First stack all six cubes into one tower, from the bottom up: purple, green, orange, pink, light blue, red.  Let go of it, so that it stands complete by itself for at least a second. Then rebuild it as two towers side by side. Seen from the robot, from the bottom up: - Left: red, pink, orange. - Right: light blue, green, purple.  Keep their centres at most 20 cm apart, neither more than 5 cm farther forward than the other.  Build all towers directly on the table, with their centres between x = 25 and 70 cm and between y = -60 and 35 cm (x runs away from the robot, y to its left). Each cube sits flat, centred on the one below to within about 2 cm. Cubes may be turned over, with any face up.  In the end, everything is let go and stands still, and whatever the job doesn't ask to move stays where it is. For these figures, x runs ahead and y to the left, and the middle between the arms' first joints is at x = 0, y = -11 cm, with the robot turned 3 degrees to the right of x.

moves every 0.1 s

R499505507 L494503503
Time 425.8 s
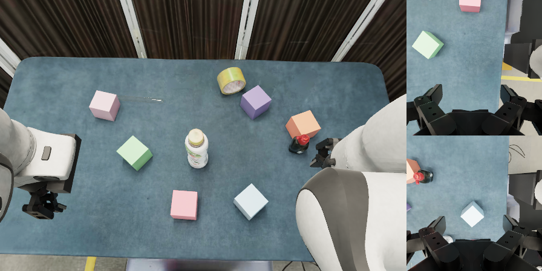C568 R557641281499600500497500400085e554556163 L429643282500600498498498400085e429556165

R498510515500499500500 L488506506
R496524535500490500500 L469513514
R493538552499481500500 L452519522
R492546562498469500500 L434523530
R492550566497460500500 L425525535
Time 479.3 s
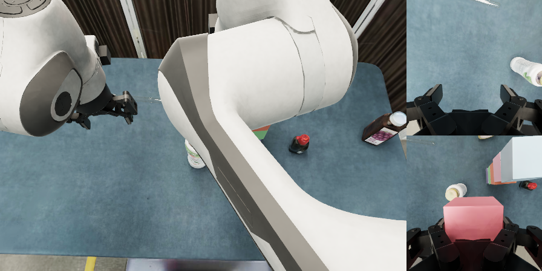C568 R516619319500600504600500507068e552548202 L446643317500600500599500513084e425548204

R553464560495493500490
R555474562495493500490
R546494552495494500490
R536509542495495500490
R518516524495495500490
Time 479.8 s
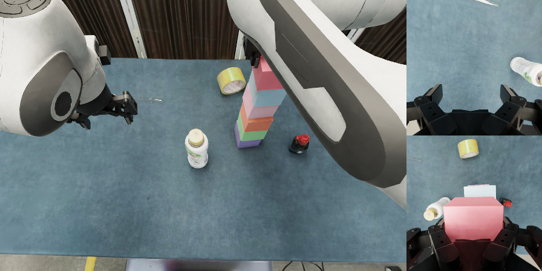C568 R536616340500600502600499510068e551551218 L446643317500600500599500513084e425548204

R505516511496496501490
R497506503498496501490
R496497501499496501490
R496491499500496501490
R496490499500496501490
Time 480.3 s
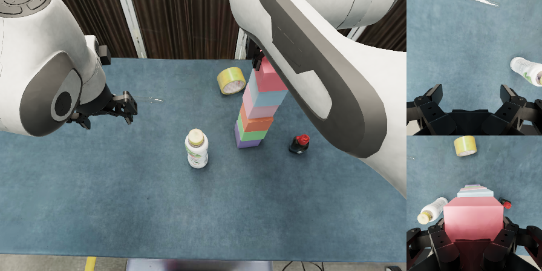C568 R537621342501600500600499510068e551552223 L446643317500600500599500513084e425548204

R496490499500496501490
R496491499500496501490
R496492498500497501490
R497495497
R499497496
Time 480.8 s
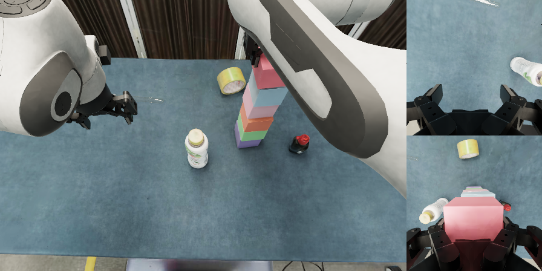C568 R536619342501600501599499513068e551552223 L446643317500600500599500513084e425548203

R501498495
R501499496
R500499497
R499500498
R498500499
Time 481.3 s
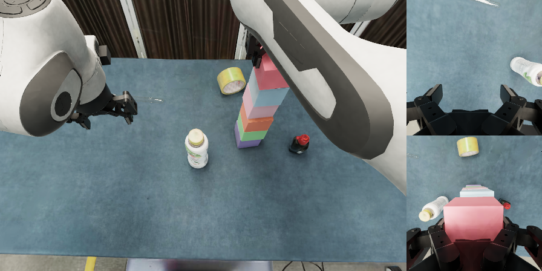C568 R536619341500600500599500513068e551552222 L446643317500600500599500513084e425548203

R498501499
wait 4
R501504501
R502507503499499500490
R502510504498499500490
R503513505
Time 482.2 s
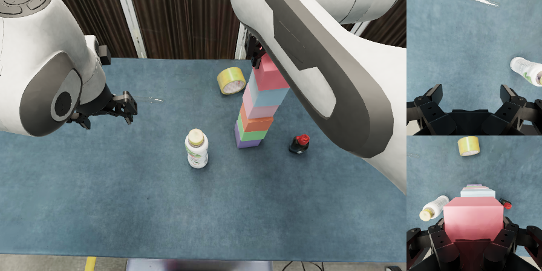C568 R536619341500600499599500514068e551552223 L446643317500600500599500513084e425548203

R502513505
R501511505
R500507505499500500518
R500504505500500500518
R500495505500500500518
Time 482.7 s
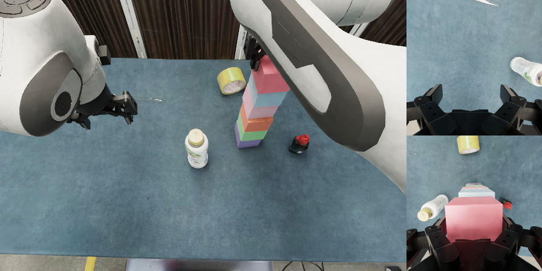C568 R536622342500600498599500514079e551552224 L446643317500600500599500513084e425548203

R500488505501500500511
R500476505
R500467504502500500500
R500468503
R500472503
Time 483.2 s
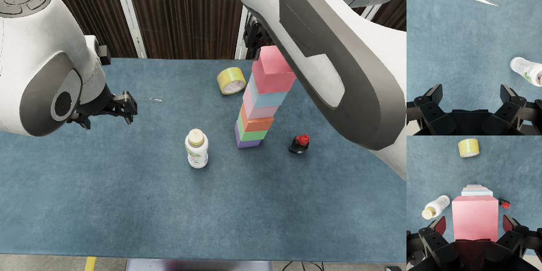C568 R536613342500600499599500514085e551552223 L446643317500600500599500513084e425548203

R500483503
R500492503
R500499503
R500501503
R500501504
R500501504
R500501504
R500501504
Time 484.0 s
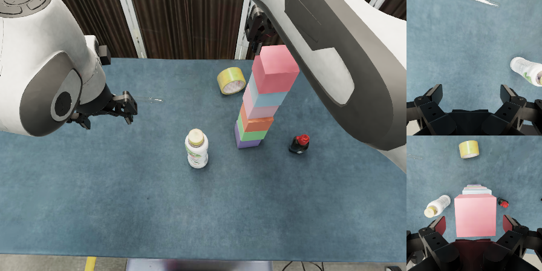C568 R536610342500600500599500514085e551552223 L446643317500600500599500513084e425548203

R500501503
R500500503
hold
hold
hold
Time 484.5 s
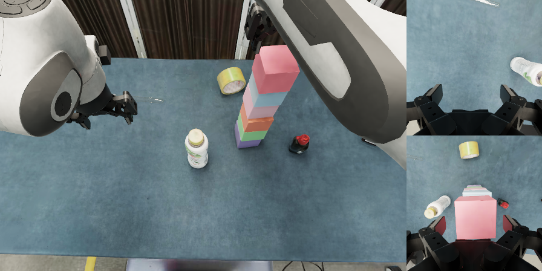C568 R536610343500600500599500514085e551552225 L446643317500600500599500513084e425548203

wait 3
R501500498
R502500497
R502507497
R503515498
R503525499
R503534501
R502534503
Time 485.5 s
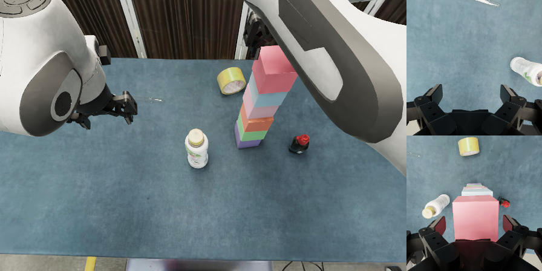C568 R536615342500600497599500514085e551553225 L446643317500600500599500513084e425548203

R502532503
R502523502
R503515501503500500500
R503509501503500500460
R503506501504500500460
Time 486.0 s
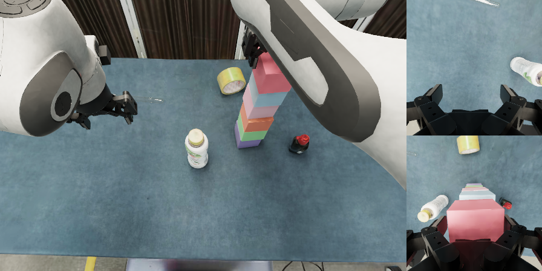C568 R536622343500600497599500514076e551553226 L446643317500600500599500513084e425548203

R502496500504500500460
R501488498503500500460
R494478478503500500460
R486469459503500500460
R475475434502501500460
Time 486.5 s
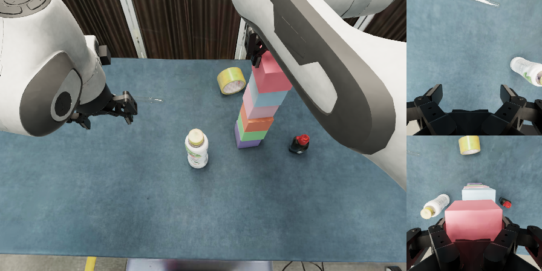C568 R536618341500600498599500514067e551552223 L446643317500600500599500513084e425548203

R467486414
R465514408502503500490
R467539408501505500490
R475566424502506500490
R481584440503507500490
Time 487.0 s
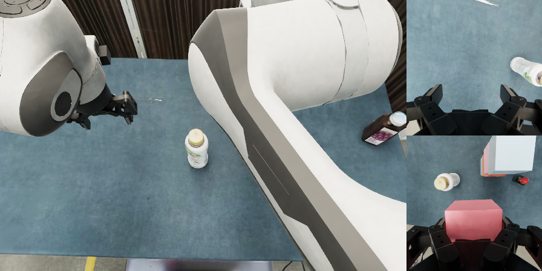C568 R523622312500600497599500513067e552548199 L446643317500600500599500513084e425548203

R488596456504507500490
R492601466504507501490
R494601474504507501490
R495599479504507501490
R496598484503506501490
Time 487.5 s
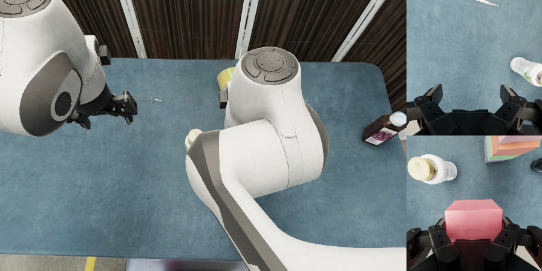C568 R520658301501600498600500507067e551548198 L446643317500600500599500513084e425548203

R495599488503506501490
R496598491502505501490
R496597494502504500490
R497587496502503500490
R497577498
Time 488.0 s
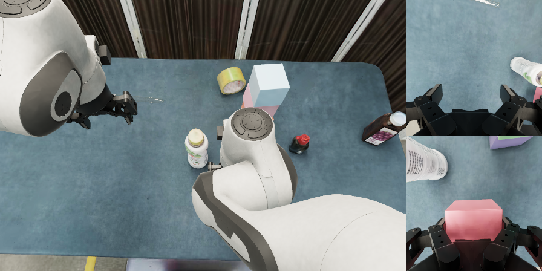C568 R519689299500600498600500504067e548550216 L446643317500600500599500513084e425548203

R498557499
R499541500
R500522501
R501510503503501500490
R501503504503501500490
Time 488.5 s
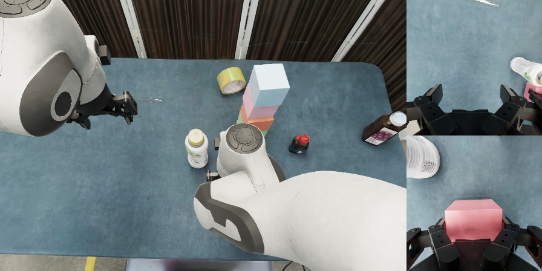C568 R518705298500600497600500503067e545555230 L446643317500600500599500513084e425548203

R501500504504501500490
R502500502503501500490
R502501501503501500490
R503502500
R503502498
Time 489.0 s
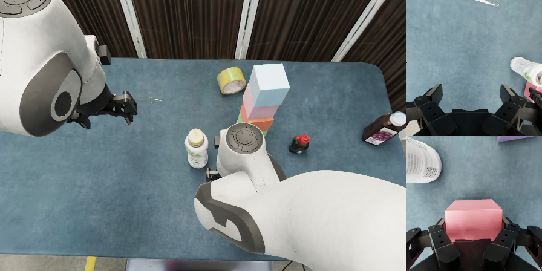C568 R518704299500600499600500503067e545555230 L446643317500600500599500513084e425548203

R502502497
R501501497
hold
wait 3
R500501501
R501503501499500499490
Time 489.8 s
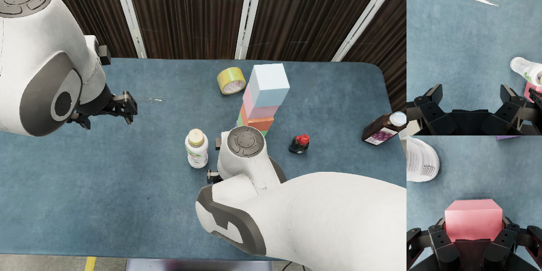C568 R519705298500600500600500503067e545555230 L446643317500600500599500513084e425548203

R501506502
R501508502
R500509502
R499508503
R499505504499500500518
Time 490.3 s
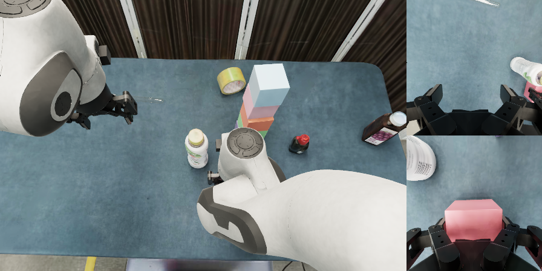C568 R519707298500600499600500503067e545555231 L446643317500600500599500513084e425548203

R499503504499500500518
R499493505499500500518
R498485505499500500511
R499466504
R500450501
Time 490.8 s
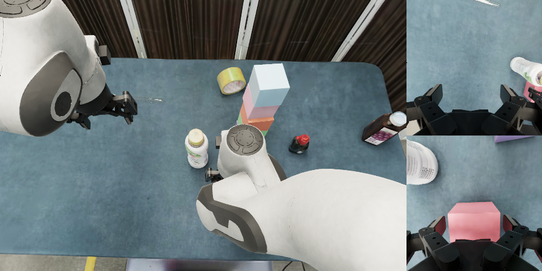C568 R519704300501600500600499502085e546555228 L446643317500600500599500513084e425548203

R500425500
R500408499499498500500
R501397499499496501500
R503393500499495501500
R505395503498494502500
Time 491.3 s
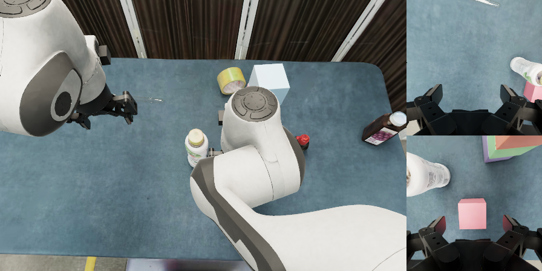C568 R520672304502600501600498503085e550549207 L446643317500600500599500513084e425548203

R508398508497493502500
R511404517497493502500
R514409525497493503500
R518419538496493503500
R521427548496493502500
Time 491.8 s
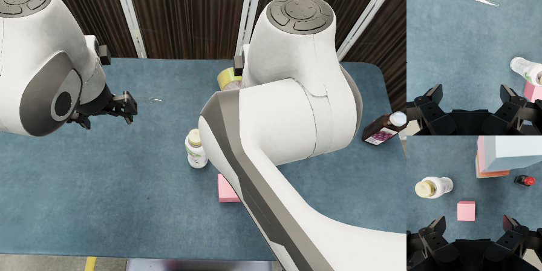C568 R527637314501600503600498508085e552548198 L446643317500600500599500513084e425548203

R524442561496493502500
R526456572495493501500
R523479571495494501500
R518497567494495501500
R509510547494495501500
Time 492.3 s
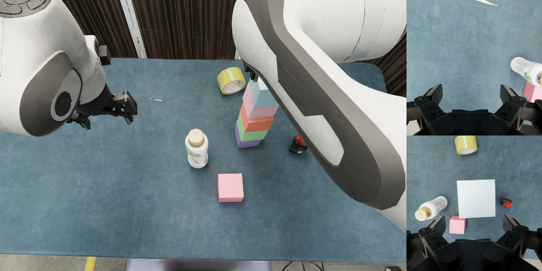C568 R538624338500600504599499511085e552550215 L446643317500600500599500513084e425548203

R501515528495495501500
R495509512496496501500
R493500503497496501500
R493493499498496501500
R493491498498496501500
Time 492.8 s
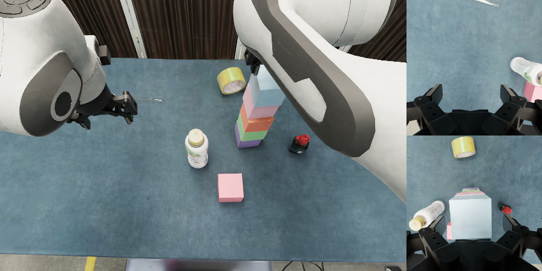C568 R539629344500600502599499511085e552552224 L446643317500600500599500513084e425548203

R493493497498496501500
R493494496498496501500
R493495496498497501500
R493497497498498501500
R495499498
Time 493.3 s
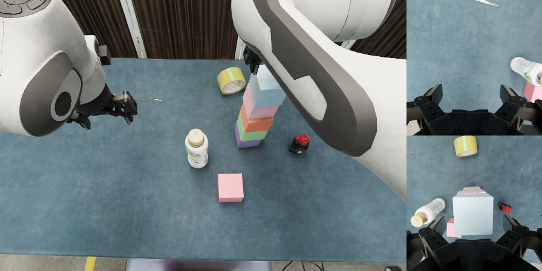C568 R538627343501600500599499514085e551552224 L446643317500600500599500513084e425548203

R496500499
R498501500
hold
hold
hold
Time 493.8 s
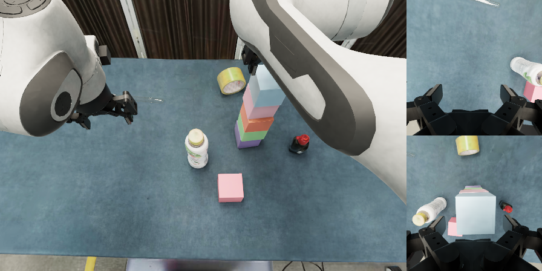C568 R537627342500600500599500515085e551552224 L446643317500600500599500513084e425548203

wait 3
R502507503
R503514506500501500500
R502524507
R502532507
R502532507
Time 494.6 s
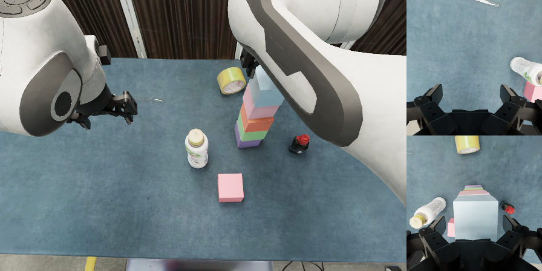C568 R537633344500600497599501515085e551553227 L446643317500600500599500513084e425548203

R502530504
R502522502503501500500
R502514501503501500500
R502508500503501500460
R502505500503501500460
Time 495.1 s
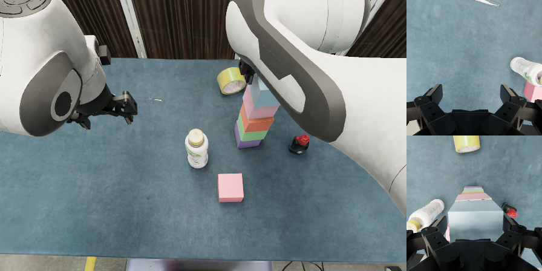C568 R537639344500600497599501515076e551554229 L446643317500600500599500513084e425548203

R503496499504501500460
R503488498504501500460
R510478477503501500460
R516468458502501500460
R523474432501502500460
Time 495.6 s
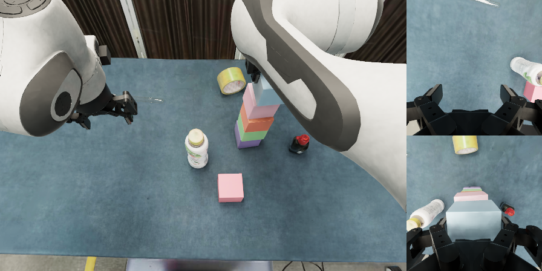C568 R539634342500600499599501513065e552552223 L446643317500600500599500513084e425548203

R528483412
R527509405501503500490
R525533404501503500490
R520559418502504500490
R516576432502504500490
